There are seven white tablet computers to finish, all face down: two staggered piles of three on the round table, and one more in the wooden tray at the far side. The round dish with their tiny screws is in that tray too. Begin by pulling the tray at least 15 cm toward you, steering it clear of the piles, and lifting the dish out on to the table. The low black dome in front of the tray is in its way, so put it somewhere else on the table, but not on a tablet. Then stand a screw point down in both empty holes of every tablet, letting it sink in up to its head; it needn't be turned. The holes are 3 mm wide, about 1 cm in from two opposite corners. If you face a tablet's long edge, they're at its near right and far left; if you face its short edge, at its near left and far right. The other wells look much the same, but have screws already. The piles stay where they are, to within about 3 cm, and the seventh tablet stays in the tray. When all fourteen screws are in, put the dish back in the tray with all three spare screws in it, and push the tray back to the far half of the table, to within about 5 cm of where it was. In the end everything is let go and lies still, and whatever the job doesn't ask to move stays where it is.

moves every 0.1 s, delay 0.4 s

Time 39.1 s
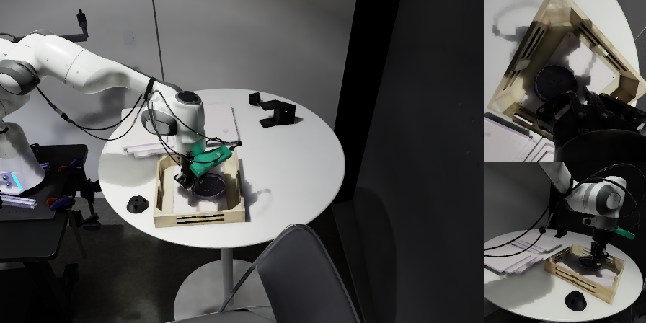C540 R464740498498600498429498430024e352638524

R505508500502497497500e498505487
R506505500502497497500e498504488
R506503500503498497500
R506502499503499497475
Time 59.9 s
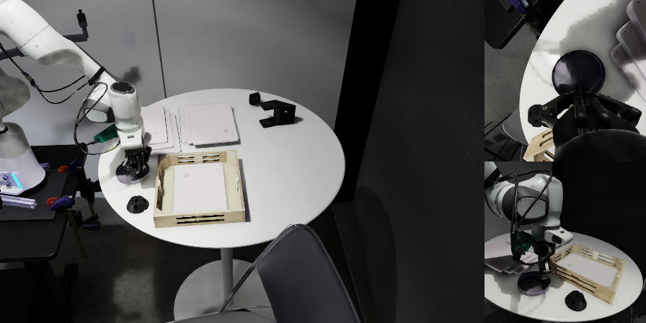C540 R412749527500600500553500584007e320612544

hold
hold
hold
hold
R500502500500500500493
R500502500500500500492
R500502500500500500494
R499502499
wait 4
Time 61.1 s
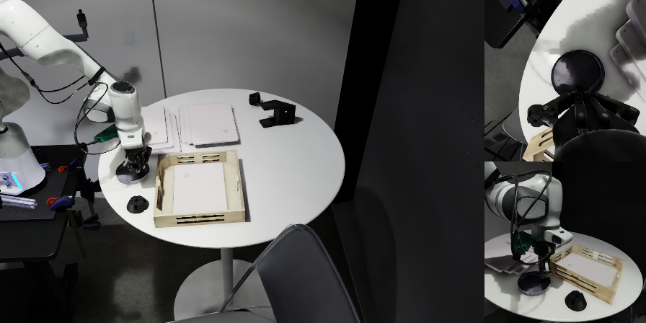C540 R412749527500600499553500585002e319612544

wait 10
R499501499
R499500499
R499494499
R499487499
R500475500500502500498
R501463501500503499498
R509454508499506498498
R516449516499508498498
R524454525498509498498
R529461531498510498498
R527470528498509499498
R528474526498509499498
R531477525498510499498
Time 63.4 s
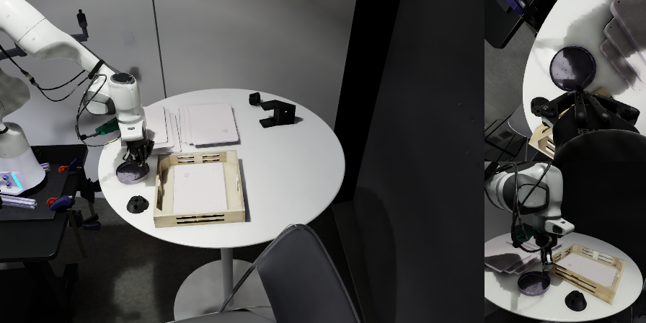C540 R416741529504600497558500582002e317611546

R530479522498509500498
R533480524498509500498
R535479525497510500498
R533480523498509500498
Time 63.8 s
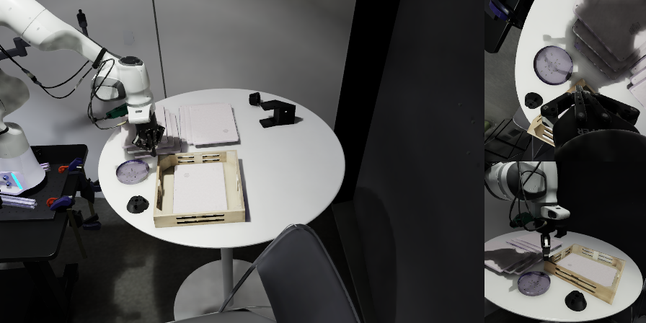C540 R425733538508600495565499576002e317611548

R535479525497509500498
R536478525497510500498
R534479523497509500498
R533479523497509501498
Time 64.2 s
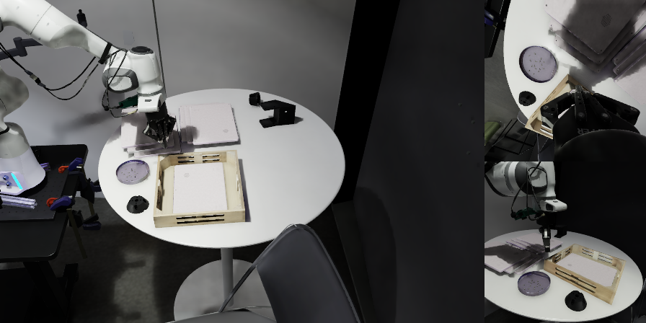C540 R434729545510599491572499569002e321612548

R531480521497509501498
R528481518498508501498
R525482515498507501498
R516485508499505501498
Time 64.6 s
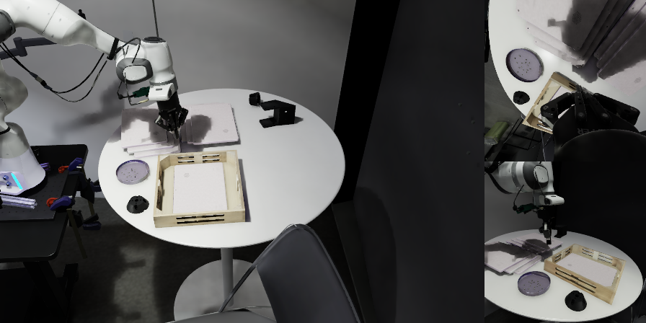C540 R444725553512598488578498563002e327615548

R513486506498504502498
R511486505498504502498
R510486505498504502498
R510486505498503501498
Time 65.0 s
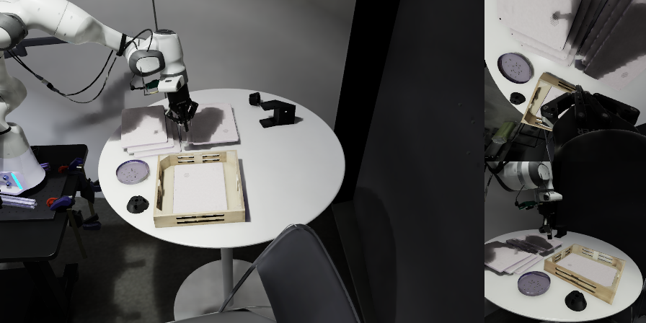C540 R452723559513598485582498557002e333617548

R509487504498503501498
R506487502498502502498
R504490501499502502498
R503492499
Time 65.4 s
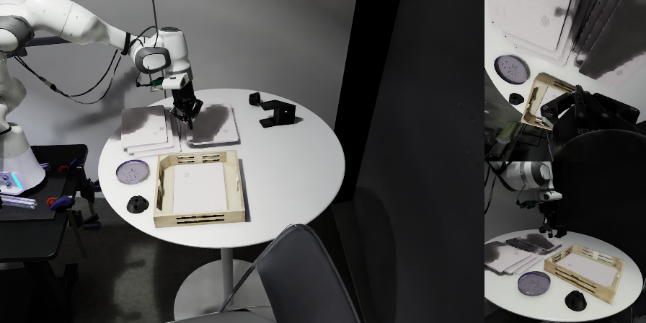C540 R455722562512598484584498554002e336619548

R502493498
R501492497
R500490498
R500489498
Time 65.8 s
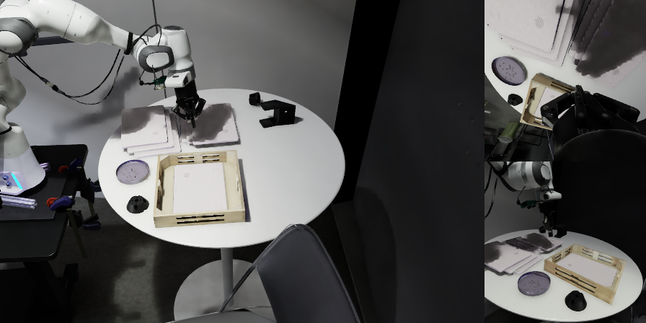C540 R457722563513598483585498553002e338620549

R500488498
R500487498
R500487498
R500489498
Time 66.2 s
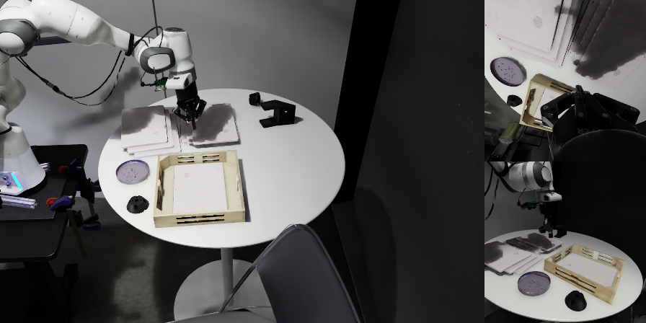C540 R457724563512598483585499553002e339621549

R499492498
R498495499
R498498500
R498500500
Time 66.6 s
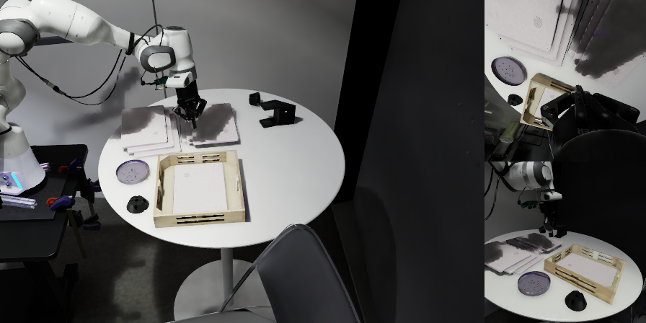C540 R458722563512598483585499552002e339621549

R498500500
R498500500
hold
hold
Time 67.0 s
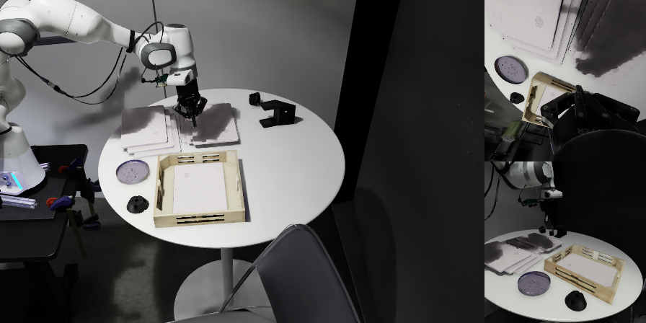C540 R458720563511598482585500552002e339621549

hold
hold
hold
hold
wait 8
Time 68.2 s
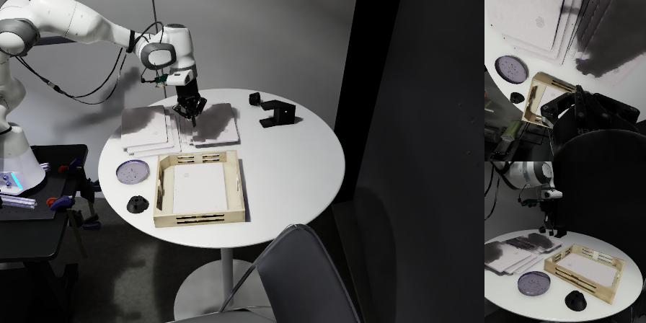C540 R457721563511598482585500552002e339621549

hold
R501501500498500498498
R501502500495500497498
R502504501489500493498
R503506502484500489498
R503508505480501486498
R502509507478501485498
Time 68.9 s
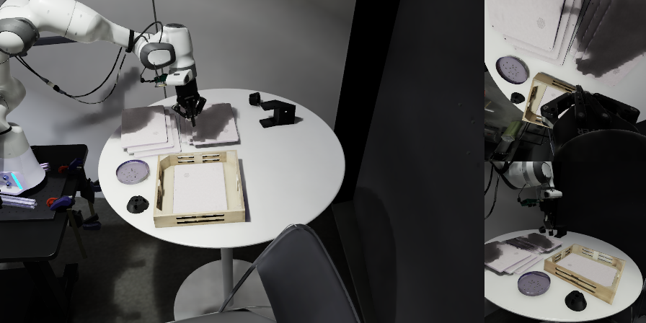C540 R457721563510598482585501552002e338621549

R502509507477501484498
R503508506477501483498
R504508506478500482498
R505508505478500482498
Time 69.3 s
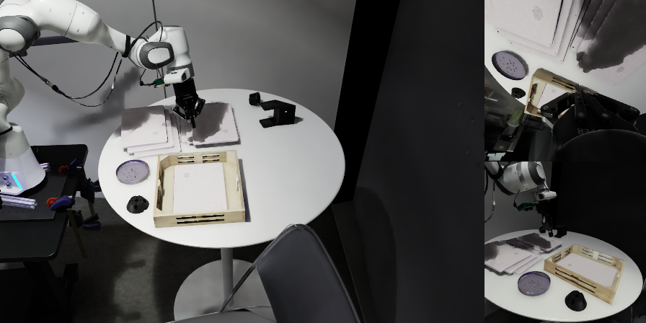C540 R457722563518593468585502553002e338620552

R505509505478501483498
R506510506478501484498
R507509506484501487498
R509510507488500489498
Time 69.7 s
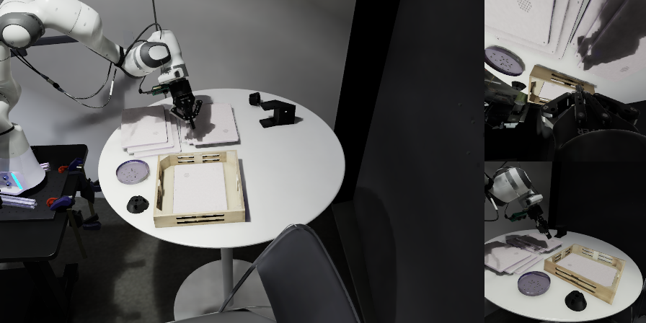C540 R456725564531580448584502554002e337620557

R510509505490500490498
R511506503492500492498
R510508504494500493498
R509509505496500494498
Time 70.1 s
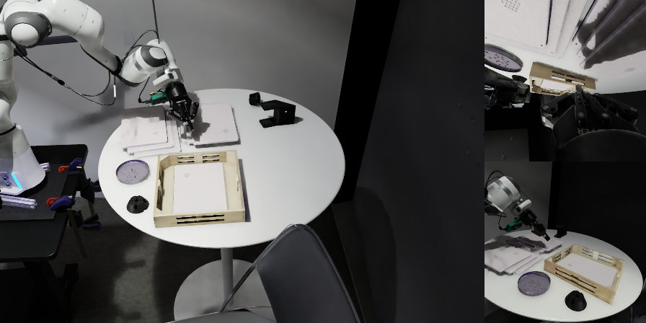C540 R455727565540564434585502553002e339622561

R510508506497500495498
R510507506498500495498
R510505506498499496498
R510504506498499496498
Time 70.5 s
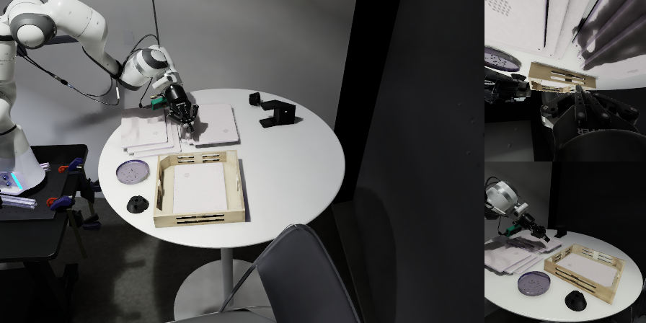C540 R455729564542558430585502553002e341624563

R510503506498499496498
R510503506499500496498
R510503507499500496498
R510503507499500496498
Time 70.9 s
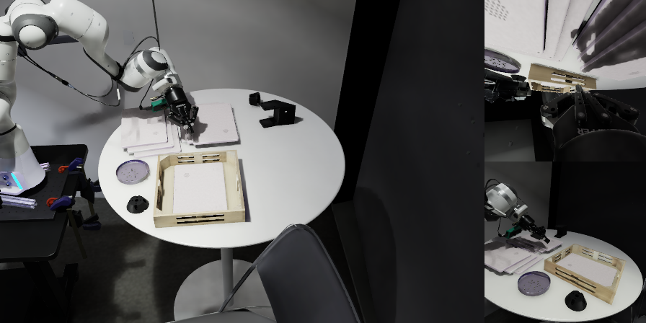C540 R455731564542557429585502553002e342624563

R509503506499500496498
R508502505
R506501502
R503500500
hold
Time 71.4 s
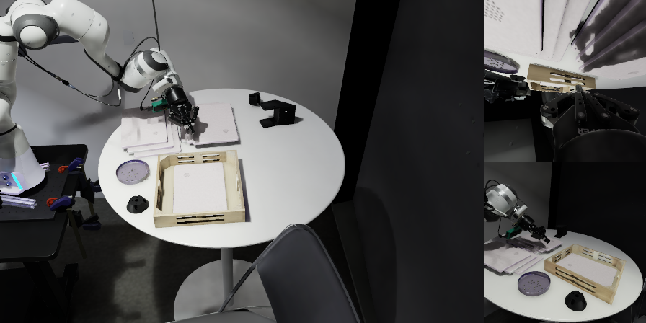C540 R456731565544556429585501553002e342625564

hold
hold
hold
hold
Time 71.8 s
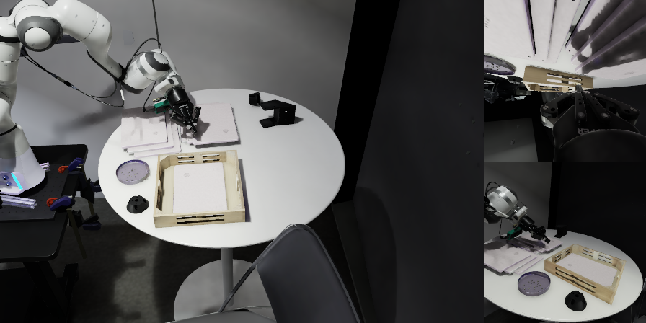C540 R458732566545554429585499553002e344626565

hold
hold
hold
hold
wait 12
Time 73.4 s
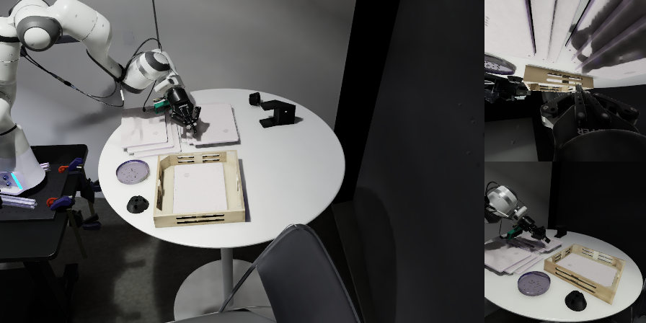C540 R458731566545554429585500553002e344626565

R501506501
R501511501
R501515501
R502518501
R504517502
R506517502
R506517502
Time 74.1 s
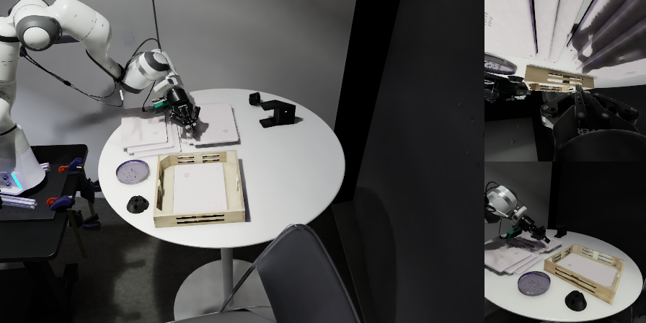C540 R457732566544554429585500553002e343626565

R507517503
R507515503
R507512503
R508510503
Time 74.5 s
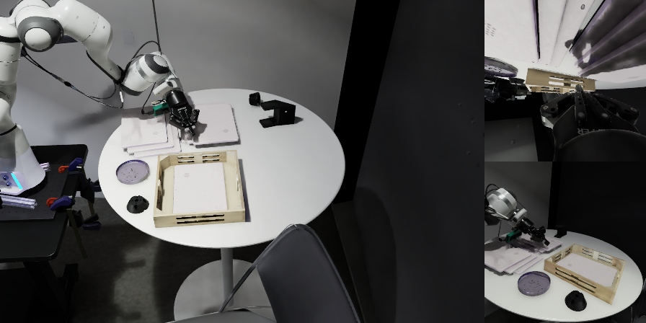C540 R456734565544554428585500553002e344627565

R508508503
R508507503
R508507503
R508507503
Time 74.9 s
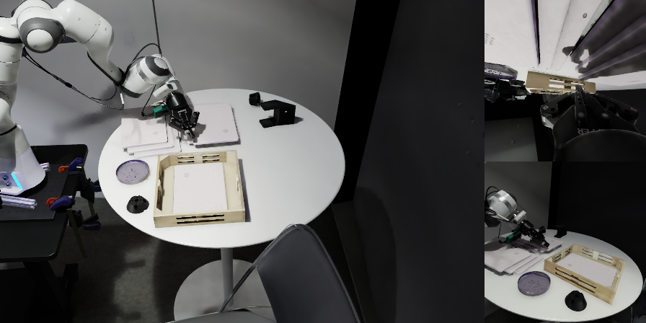C540 R456737565544554428585501553002e345627565

R507506502
R505504501
R503502500
R502500500
R500499500
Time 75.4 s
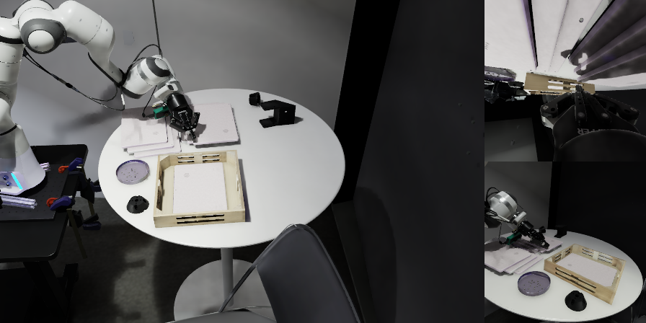C540 R457738566544554429585500553002e346628565

hold
R498500501
hold
hold
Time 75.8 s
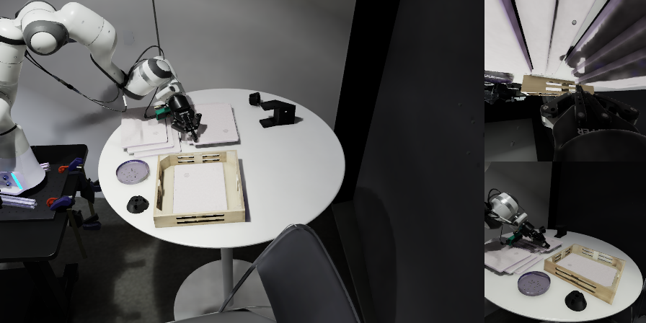C540 R458739566544555429585499553002e347629565

R498501500
R498501499
R498501499
R498502499
R498502500
R498502500
R498502500
R498502500
R498502500
R498503500
R498503500
R498503501
R498504501
R498504501
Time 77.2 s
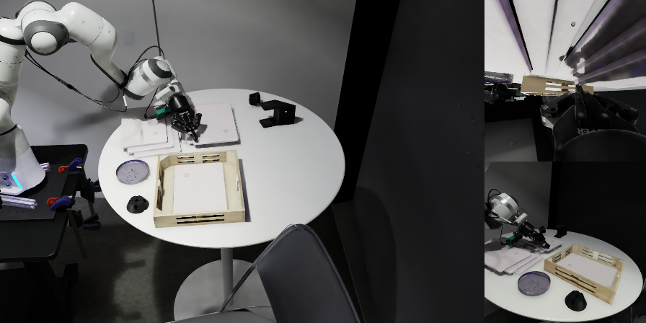C540 R458739566545554429585499553002e347629565

R498504501
R498504501
R498503501
R498503501
R498503501
R498503501
R498503501
R498499500e499499500
R498492500e495496499
R498488500e494494499
R498488500e494494499
R498488500
R498489500
R498489499
R498489499
R498490499
R499493499
R499497499
hold
R500502499
R501502499
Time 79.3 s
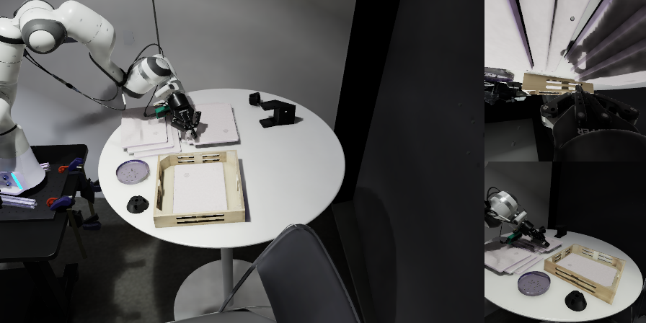C540 R458737566545554429585498553002e346628565

R501502499
R502501499
R502501499
R502501499
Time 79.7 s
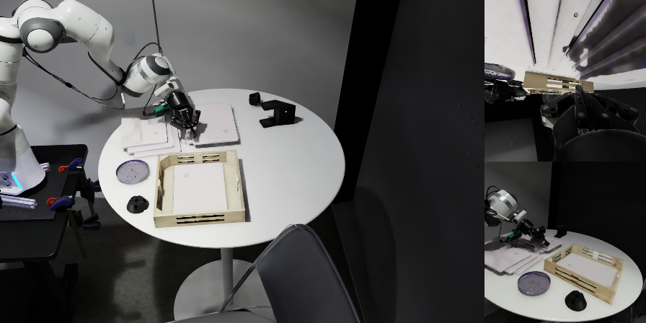C540 R457736566545554429585499553002e345628565

R502501499
R502501499
R502501499
R502501500
hold
R502501501
R502501501
R502501501
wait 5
R499503500
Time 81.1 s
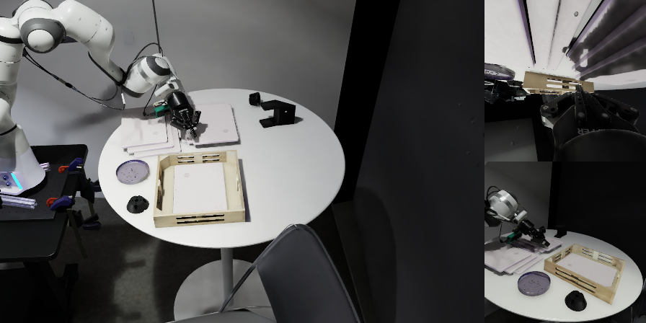C540 R458736566545554429585499553002e346628565

R499505499
R500507499
R500506499
R501503500
R501501500
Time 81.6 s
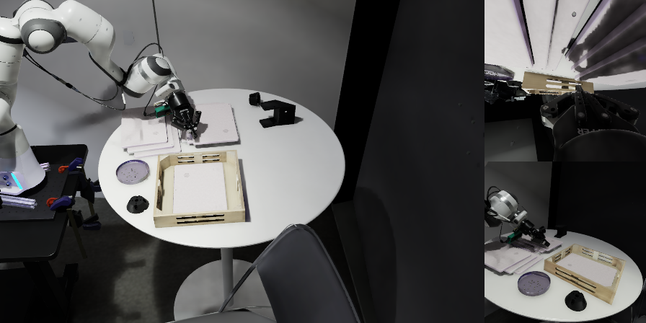C540 R458737566544555429585500553002e346628565

hold
hold
hold
hold
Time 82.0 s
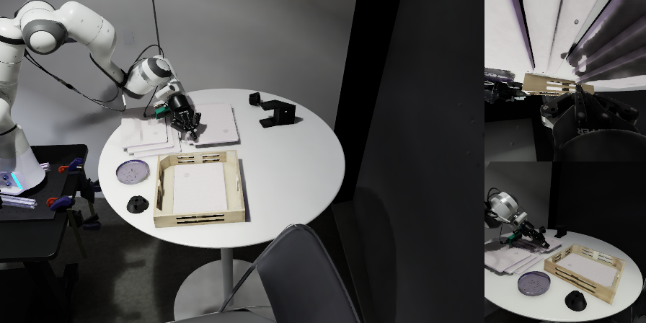C540 R458739566544555429585500553002e347629565

R501500499
hold
R500501500
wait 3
R499501500
R499502500
hold
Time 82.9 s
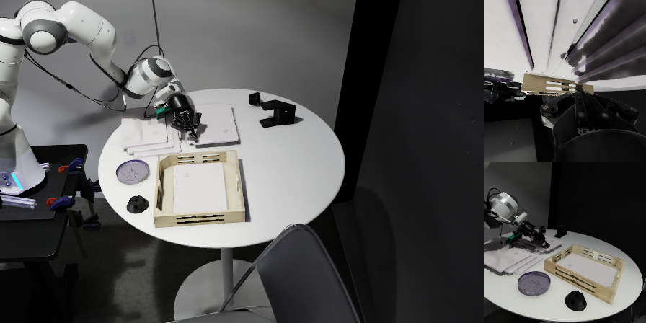C540 R458739566544555429585500553002e347629565

hold
hold
R499501500
hold
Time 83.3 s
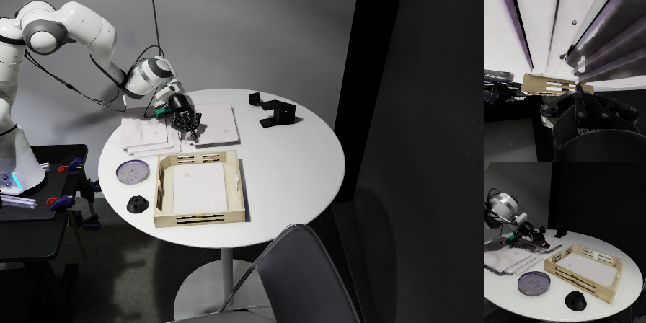C540 R458739566545554429585500553002e347629565

hold
R499501501
R499501501
R499502501
R499502501
R499502501
R499502501
R499502501
R499502501
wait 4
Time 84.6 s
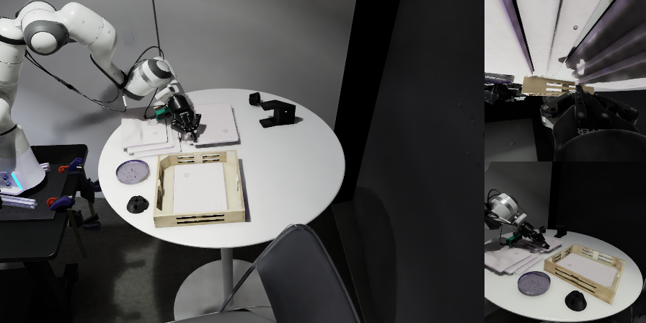C540 R458740566545554429585499553002e347629565

R500500500500499500514
R500500500500499500505
hold
R500499500500500500495
hold
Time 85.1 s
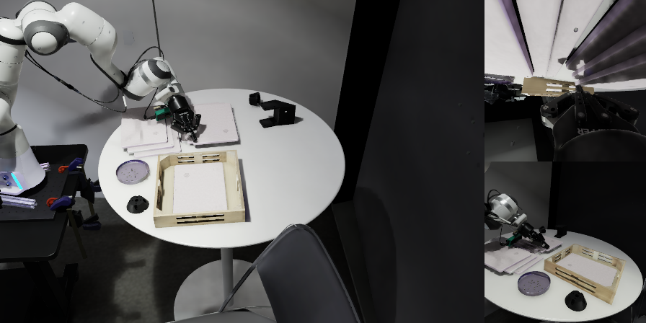C540 R458740566545554429585500553002e348629566

hold
hold
hold
hold
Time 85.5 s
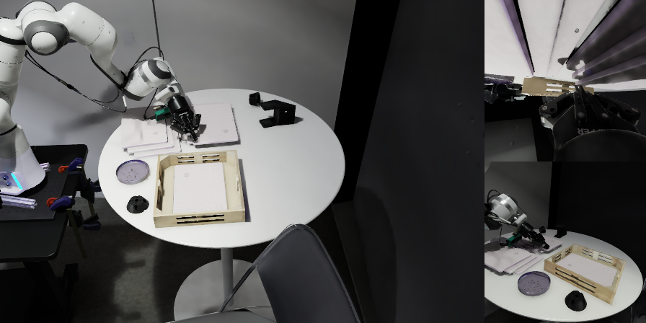C540 R457740566545554429585500553007e347629566

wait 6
R499490503e495496501
R495473509e485488502
R492465512e480484502
R492469509e482486501
R491479504
R491491498498500503500
R492498495498500504500
R493501495498501504500
R494500496498501503500
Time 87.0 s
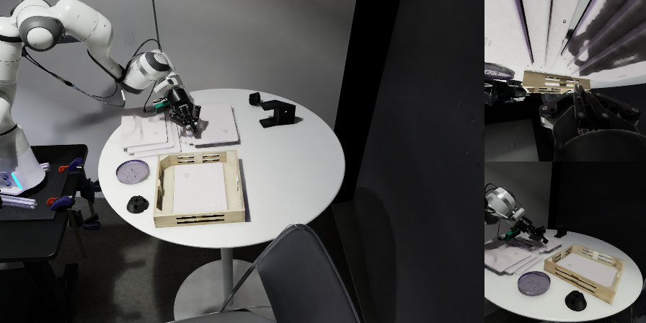C540 R458733570547554430584496553007e344627566

R497498498
R499498500
R499498501
R500498501
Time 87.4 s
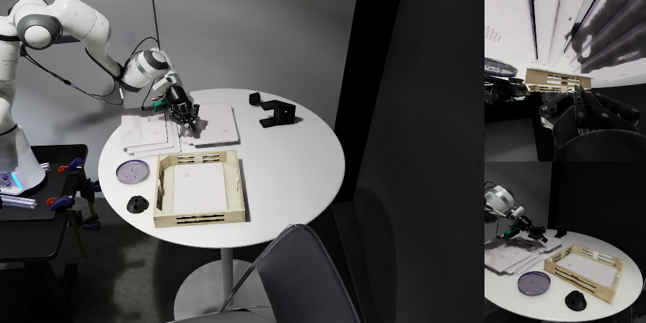C540 R456732569546554429585498553007e343626566

hold
hold
hold
hold
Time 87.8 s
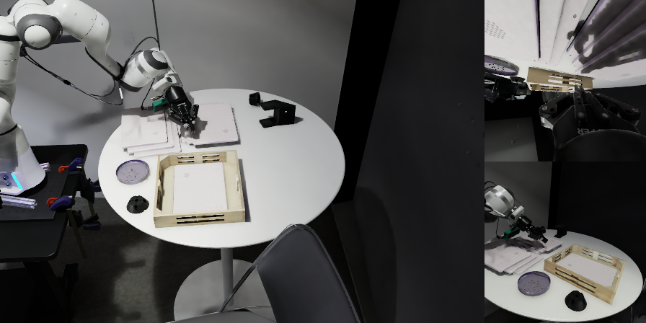C540 R456731569545554429585500553007e343626566

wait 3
R498501498502497501500
R495501496503495502500
R489501492506489504500
R485500487509484506500
R480499481510479507500
R476496477511476508500
R472496476510475509500
